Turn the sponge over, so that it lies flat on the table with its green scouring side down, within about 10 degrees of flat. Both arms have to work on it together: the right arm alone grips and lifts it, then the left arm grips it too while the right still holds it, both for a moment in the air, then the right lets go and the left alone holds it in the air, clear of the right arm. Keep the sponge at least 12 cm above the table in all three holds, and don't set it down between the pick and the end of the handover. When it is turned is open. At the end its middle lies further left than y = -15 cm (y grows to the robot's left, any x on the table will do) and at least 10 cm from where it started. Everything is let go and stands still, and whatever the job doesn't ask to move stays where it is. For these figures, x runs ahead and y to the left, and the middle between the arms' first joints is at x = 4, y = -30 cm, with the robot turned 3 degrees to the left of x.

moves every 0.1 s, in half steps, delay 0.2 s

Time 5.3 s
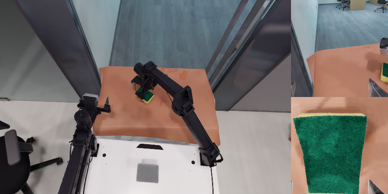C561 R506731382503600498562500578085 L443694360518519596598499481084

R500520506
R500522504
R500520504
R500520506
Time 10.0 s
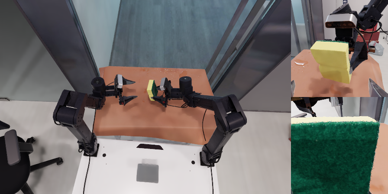C561 R513699369406526519523510597062 L493687366599504509510496401084

R505472486511492523500 L524496497500520498500
R505476488511494519500 L520494497502518498500
R503478492509494513500 L514496497500512498500
R503480492509494511500 L512496495500512498500
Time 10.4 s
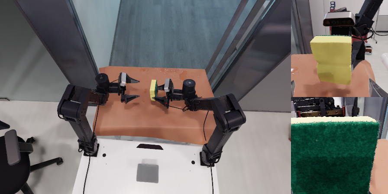C561 R514696367403514518519507598062 L497687366600503498498497400084

R505482490509494513500 L512496497500514498500
R507484490509496515500 L514496497502514500500
R505482490509496513500 L514496497502512500500
R504484494507496510500 L508500498500508500500
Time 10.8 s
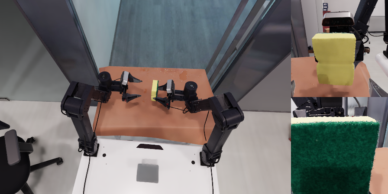C561 R514694365401506516516505599062 L499686366600502491491497400084

R502488498504498504500 L502502496
R502494498
R502494500
R502494500
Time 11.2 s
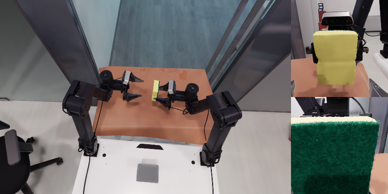C561 R515693364401503515515505599062 L500687366599502488488498401084

R502492500
R500494500
R500496500
hold
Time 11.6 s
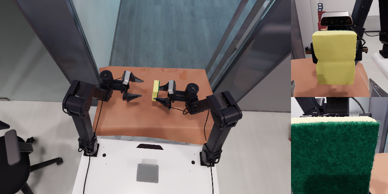C561 R515693364401503515515504599062 L500687366599502488488497401084

hold
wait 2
L516492497
L532484492
L546484493
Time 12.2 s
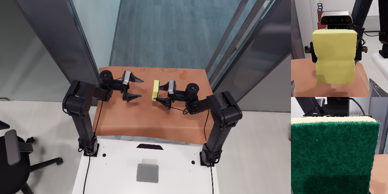C561 R515692364401502515515503599062 L501686365599502486487497401084

L548488497
L532494500
L526498500
L528500502
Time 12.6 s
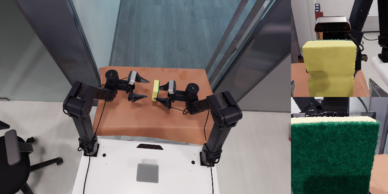C561 R515692364401502515515503599062 L509684363599502485485497401084

L530500502
L524504503
L518504503
L516504503
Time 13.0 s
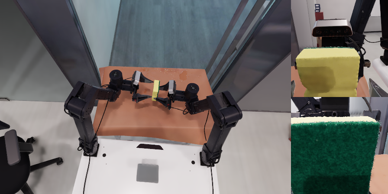C561 R515692364401502515515503599062 L514683362599502486486497401084

L516504503
L516504503
L516504503
L510504503502498500473
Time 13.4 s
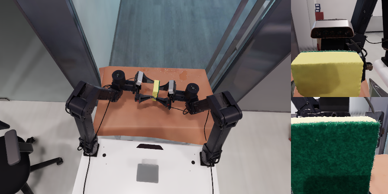C561 R515692364401502515515503599062 L517683362599502486486497401084

L504504504502498500473
L502504504500498500485
L502504502
L502504502
